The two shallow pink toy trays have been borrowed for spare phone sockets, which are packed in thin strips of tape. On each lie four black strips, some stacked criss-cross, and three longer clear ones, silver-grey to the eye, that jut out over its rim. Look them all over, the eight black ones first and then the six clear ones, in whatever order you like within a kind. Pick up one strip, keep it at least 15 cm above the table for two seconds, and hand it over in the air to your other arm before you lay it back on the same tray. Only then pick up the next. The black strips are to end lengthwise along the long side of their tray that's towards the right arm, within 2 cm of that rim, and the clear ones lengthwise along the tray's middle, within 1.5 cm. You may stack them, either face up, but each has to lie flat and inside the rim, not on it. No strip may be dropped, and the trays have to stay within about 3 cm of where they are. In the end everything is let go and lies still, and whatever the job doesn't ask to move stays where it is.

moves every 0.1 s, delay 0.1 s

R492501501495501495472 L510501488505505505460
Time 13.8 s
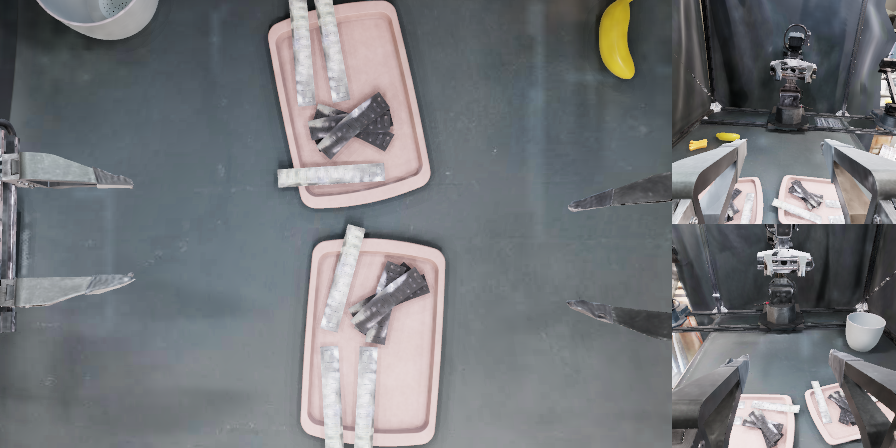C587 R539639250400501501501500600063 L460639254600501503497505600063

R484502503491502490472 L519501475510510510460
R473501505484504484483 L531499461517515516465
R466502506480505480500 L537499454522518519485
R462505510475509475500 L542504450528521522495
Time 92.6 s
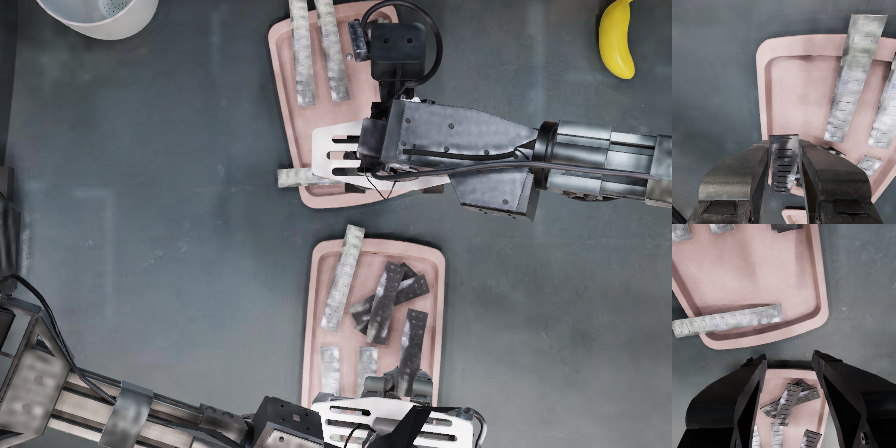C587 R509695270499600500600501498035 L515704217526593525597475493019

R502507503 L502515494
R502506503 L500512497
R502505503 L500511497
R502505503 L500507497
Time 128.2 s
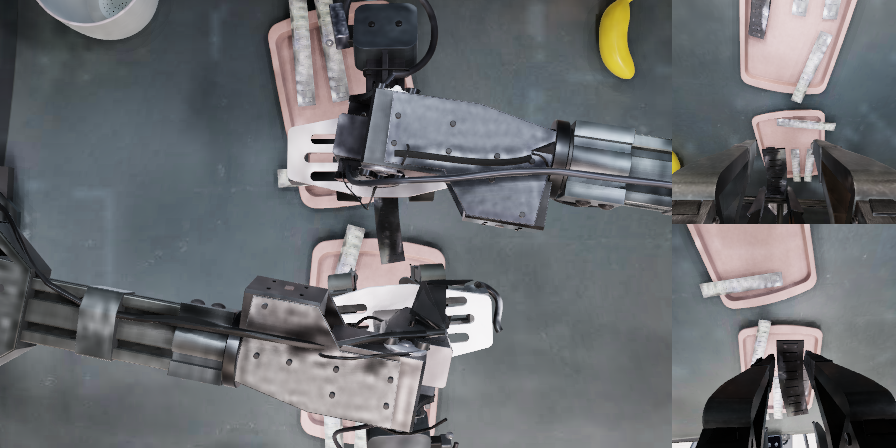C587 R507672267503600499600497498021 L506671248499596526600499508046

R496492504501501503500 L499504520
R497493504 L499502515
R498494503 L499501512
R499495502 L499500506
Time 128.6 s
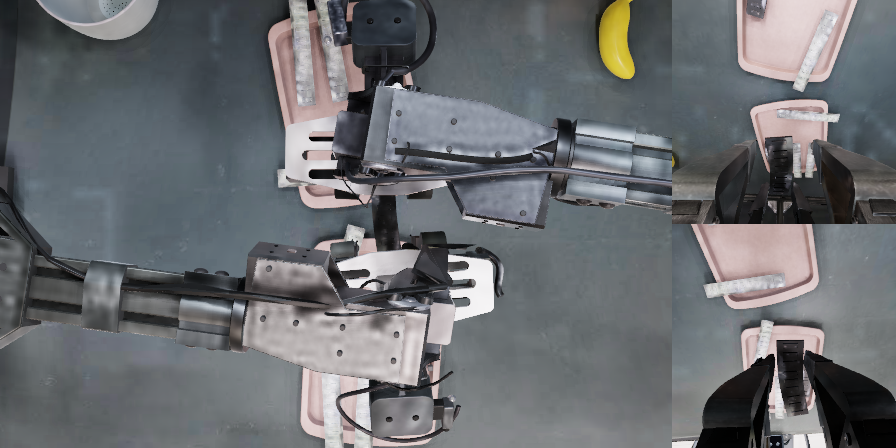C587 R506671267502600500600498498021 L506672253498596526600500508046

R499496500 L498500503
R500496500 L498499502
R500497500 L499500501
R500498500
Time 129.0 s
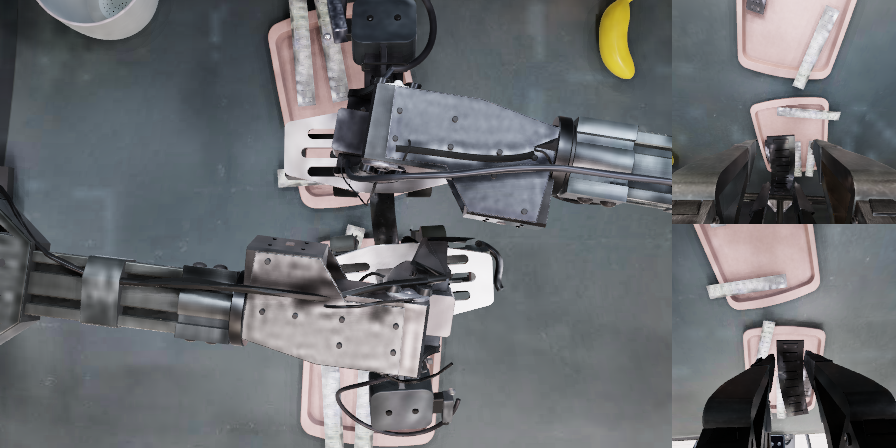C587 R506670268501600500600499498021 L506672253498596526600499508046

hold
hold
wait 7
L500500500500500500468
L500499500500500500468
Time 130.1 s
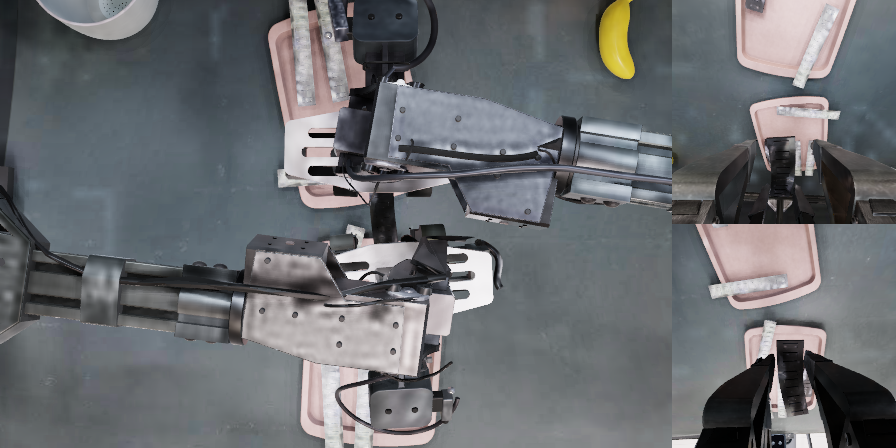C587 R506670268500600500600500498021 L506672254498596527600500508034

L500500500500500500481
hold
hold
hold
L500500500500500500506
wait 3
R500500500500499500522
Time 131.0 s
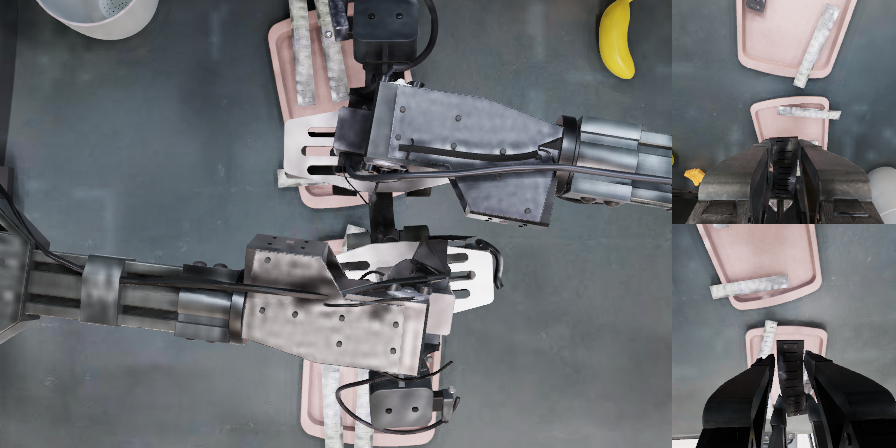C587 R506670268500600500600500497021 L506672254498596527600499508019

R501500500500499500522
R500500500500500500514
hold
hold
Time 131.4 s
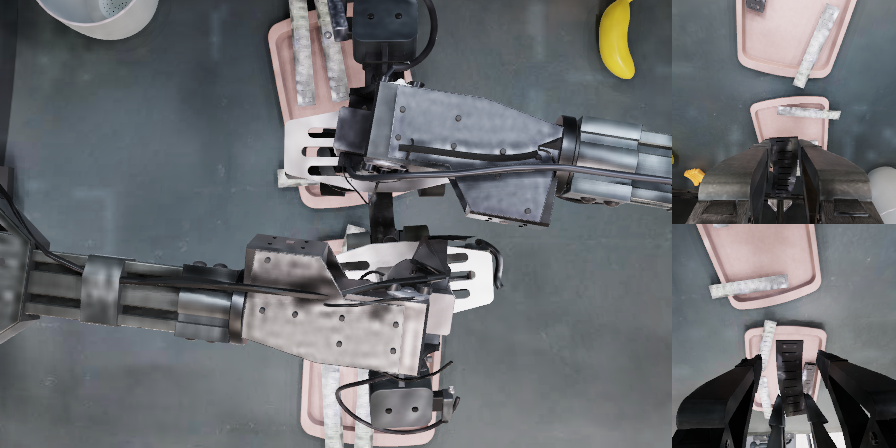C587 R506670268500600500600500498042 L506672254498596527600499508019

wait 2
L500501500
R500499500
R500496503 L499506498
R500492507 L500510496
R504498511 L504519483500501500500
R509505513 L507527471500502499500
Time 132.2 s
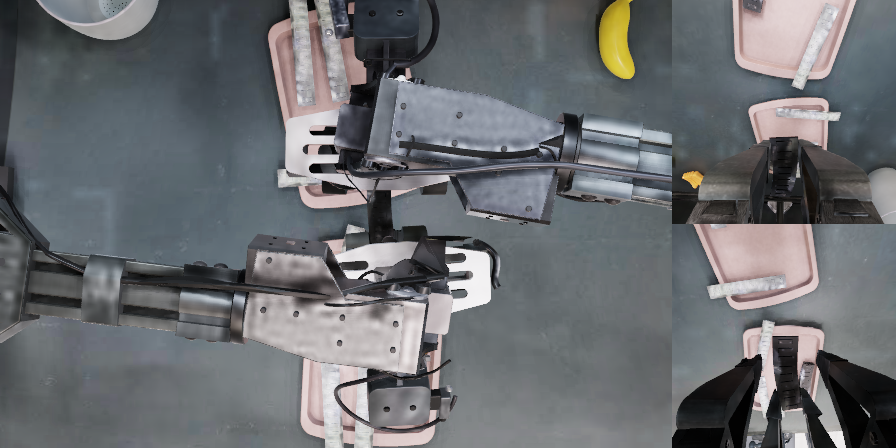C587 R507669269501600500600499498042 L506674254499596527600499508019

R521521509 L511537452500504499500
R530533504 L513547440500506501500
R534538501500500500488 L515550434500507501500
R535540501500500500488 L517548432500507500500
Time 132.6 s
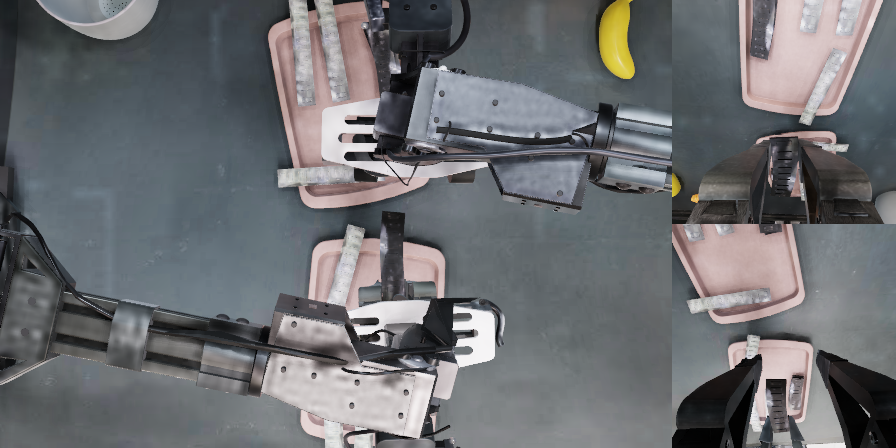C587 R516679271501600500600499497037 L510687237501596527600499503019

R527531500500500500493 L517544438500506499500
R519522501 L515541443500505499500
R510512500 L511534460500503499500
R504506500 L506527474
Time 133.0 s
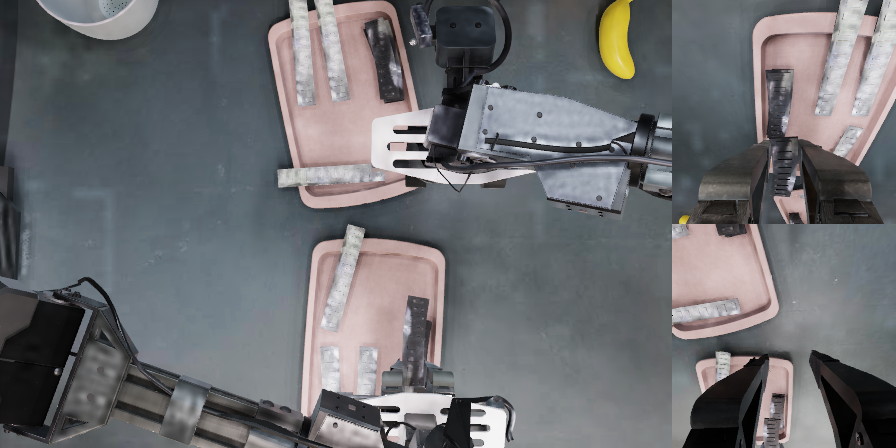C587 R523687271500600500600500497031 L515700218504596527600497496019

R502503500 L504521487
L503518493
R501502500 L502517495
R501502500 L501516495
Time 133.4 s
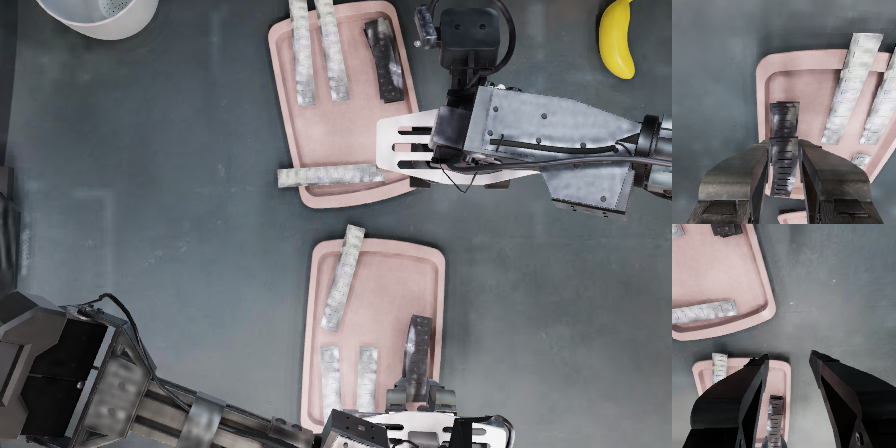C587 R523687271500600500600500497031 L516704216504596527600497496019

L499514496
L498511497
L497510497
L497509497
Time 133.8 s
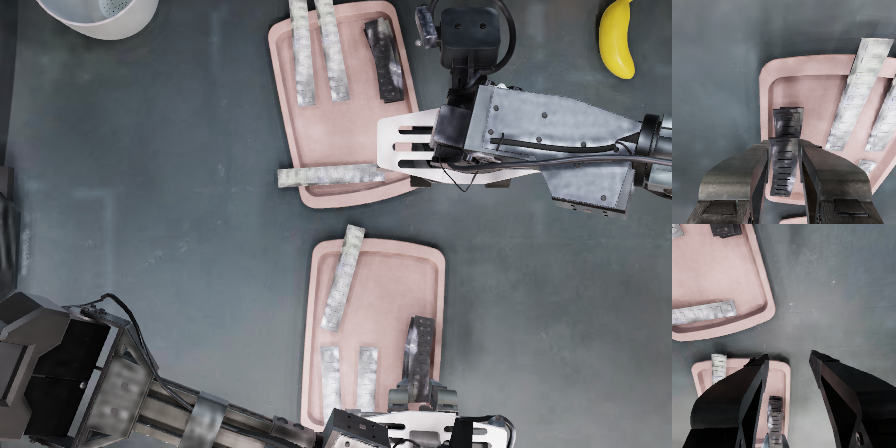C587 R524687271500600500600500497031 L516706216505596527600496496019

L498508497
L498507497
L498506497
L499504496
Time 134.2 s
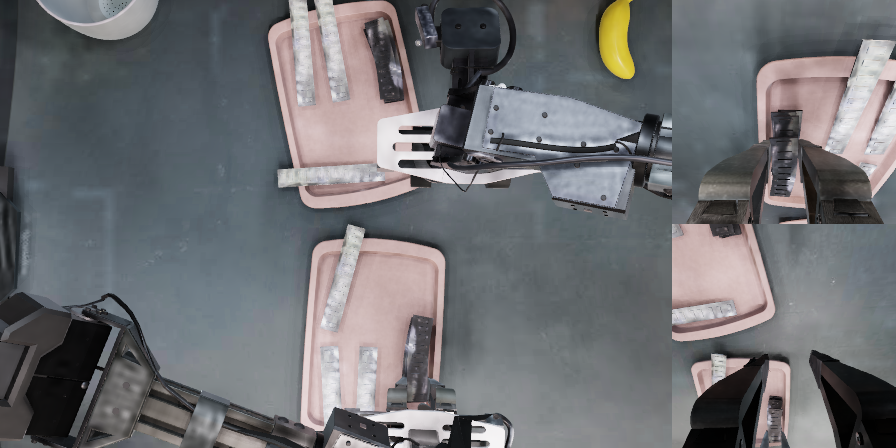C587 R524687271500600500600500497031 L516707216504596527600497497019

L499503497
L499501498
hold
hold
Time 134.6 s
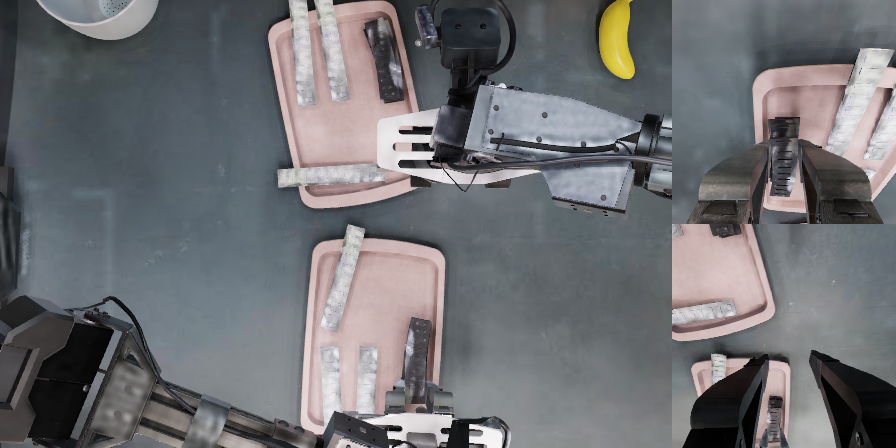C587 R524687271500600500600500497031 L515708215503596527600498496019

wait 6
L501499500499500499514
L501499500499500499509
hold
L499499502
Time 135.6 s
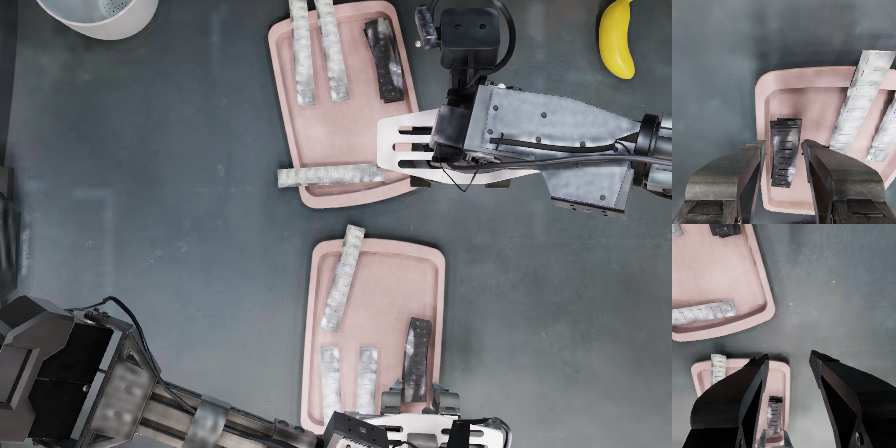C587 R524687271500600500600500497031 L516708215504596526600497496028

L499499502
L500497502
L501496501
L501492499
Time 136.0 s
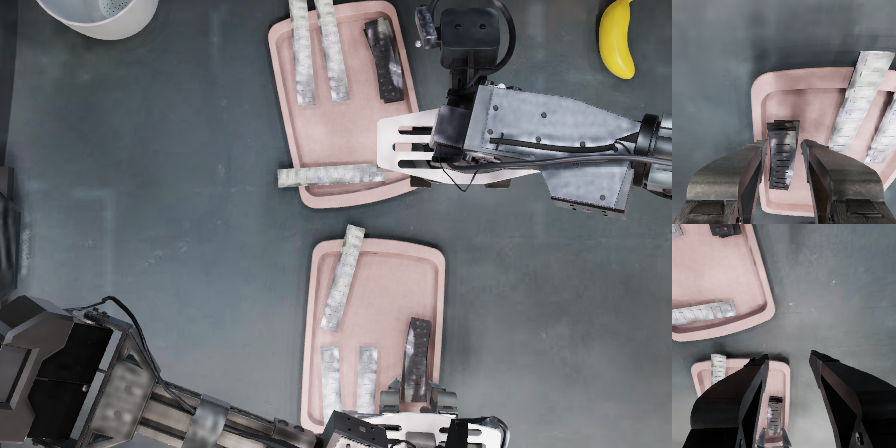C587 R524687271500600500600500497031 L515709215504596526600497496028

L501489499
L499482500
L498475499
L487469505
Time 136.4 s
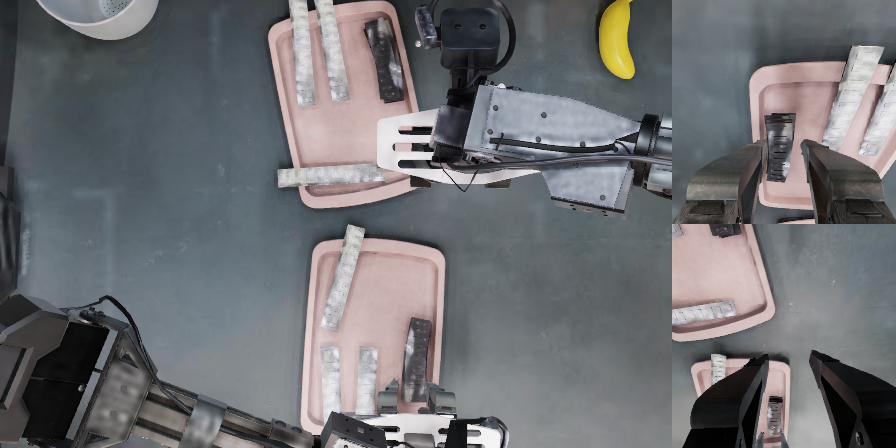C587 R524687271500600500600500497031 L514705215503596527600498497028

L477468511
R497502494 L463467518500500500519
R495504486 L454469523501500501519
R490510470 L447467528501500501511
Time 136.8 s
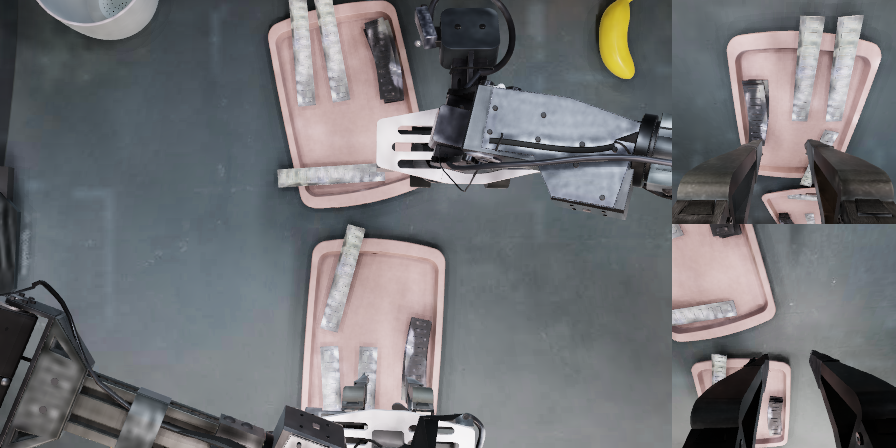C587 R523688270500600500600500497031 L503692220504596526600497496045

R485514455 L444466532501499501500
R480517442 L442466534
R477519435500500500500 L442468534501499502500
R473519430 L447473531
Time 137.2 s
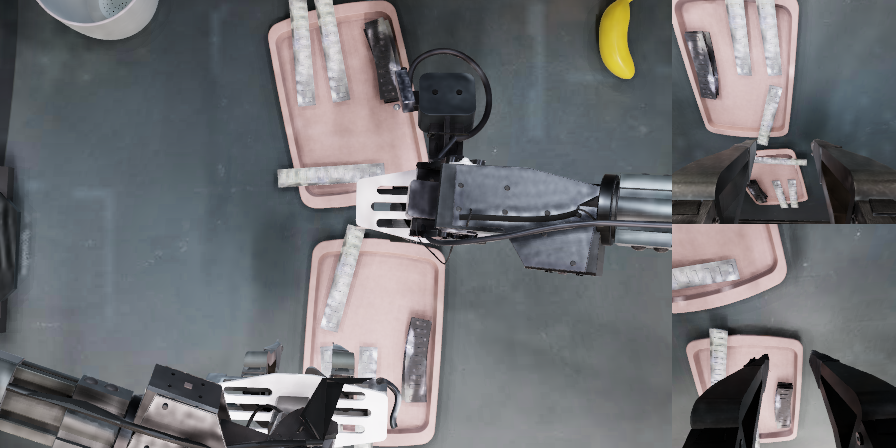C587 R517694253501600500600499496031 L483677231504596526600496498046

R472519428 L452477527501499503500
R473519430500500501500 L464485521501500504500
R475518433 L473491516501500503500
R478514443 L486500509501500503500
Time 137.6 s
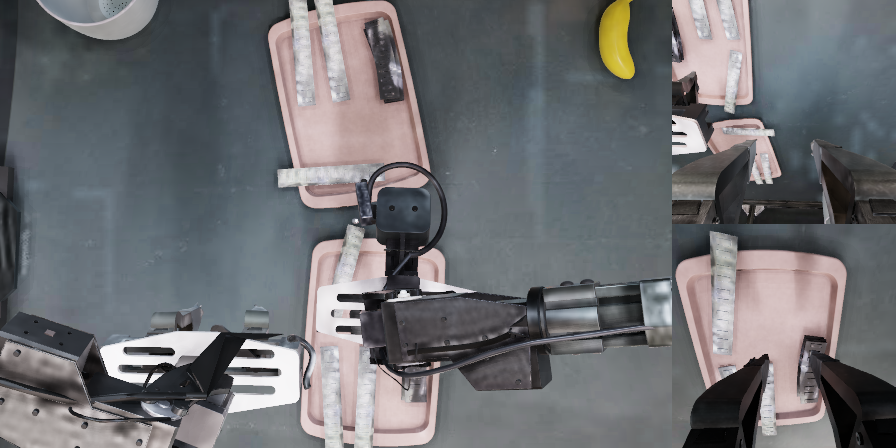C587 R508702229501600500600499495031 L469668238504596526600496499046

R482511452500501501500 L494505504501501503500
R487505469 L499508502501501504500
R492501482 L500508501501501503500
R495498491 L500508501501501503500
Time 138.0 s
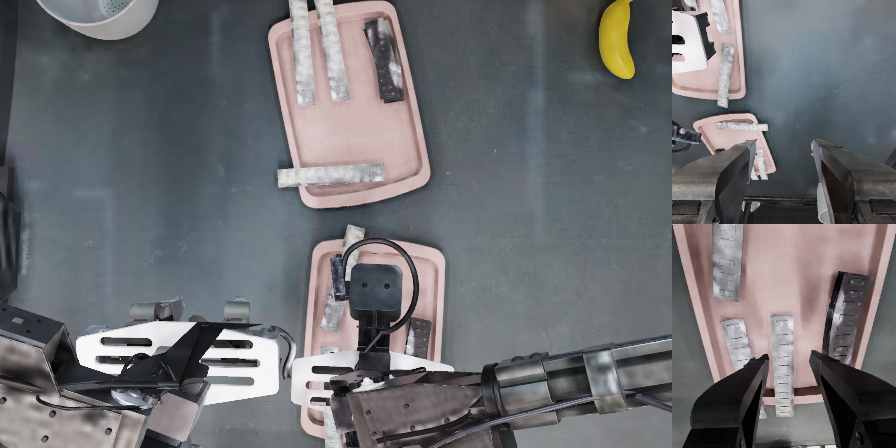C587 R504706217501600500600499495031 L468667239504596526600497499046

R497497495 L500508501501500503500
R498496496 L501508501
R498496496 L501507501
R498496496 L501504500
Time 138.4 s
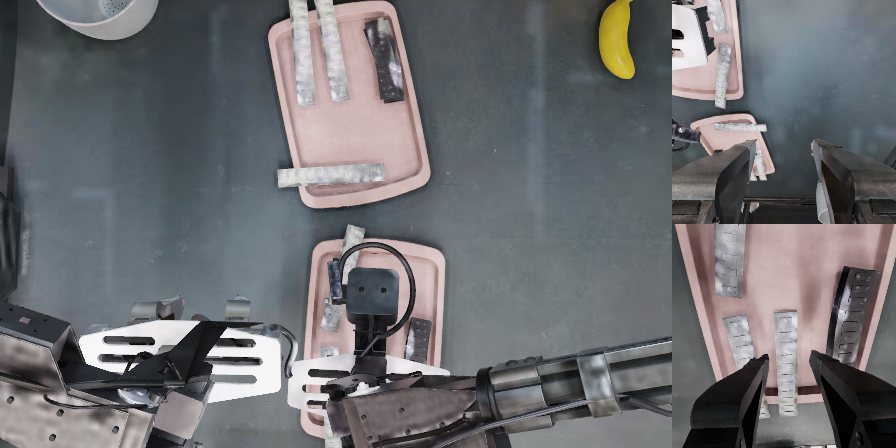C587 R503706217501600500600499494031 L468668240502596527600498499046

R499497496 L500502500
R499497497
R499498498
hold
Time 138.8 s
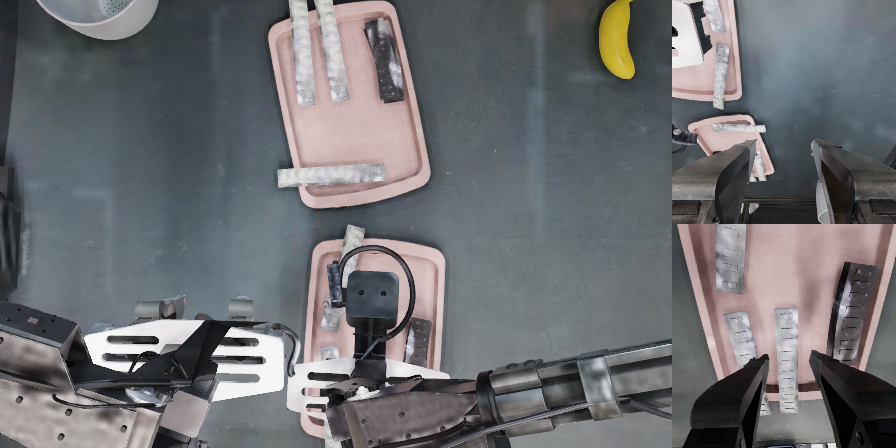C587 R503705216500600500600500494031 L468669240501596527600499499046

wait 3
R500502499
R500505498500499500500
R499511498
R500515499
R501515499
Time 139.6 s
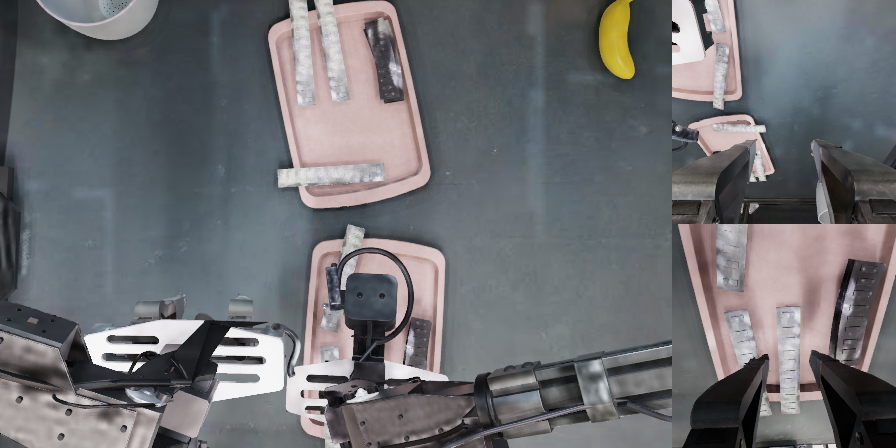C587 R502707216500600500600500494031 L468669240501596527600499499046

R502514500
R503511501
R504508501
R504506501
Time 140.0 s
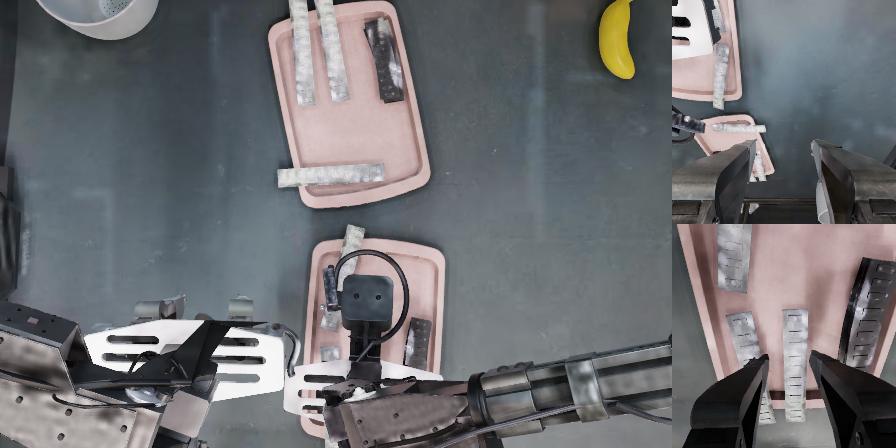C587 R502709215499600500600501494031 L468669240501596527600499499046

R504505501
R504504501
R504504501
R502503501
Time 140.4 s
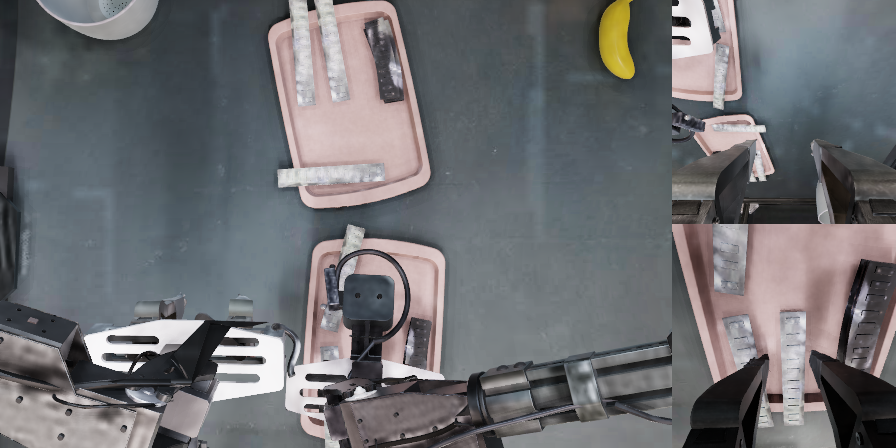C587 R502710215500600500600500494031 L468669240501596527600499499046

R501502500
hold
hold
hold
R501500500500500500481
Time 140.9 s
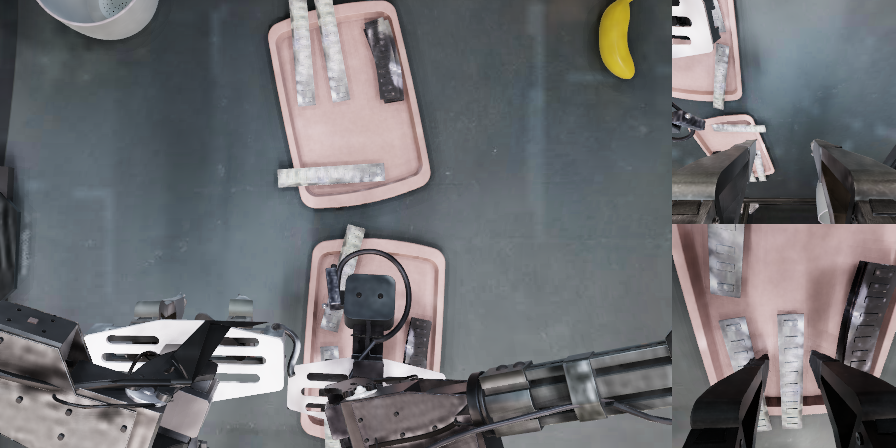C587 R503711215500600500600500494031 L468669240501596527600499499046

R500500500500500500481
R500500501500500500489
R500499500500500500493
R500499500500500500493
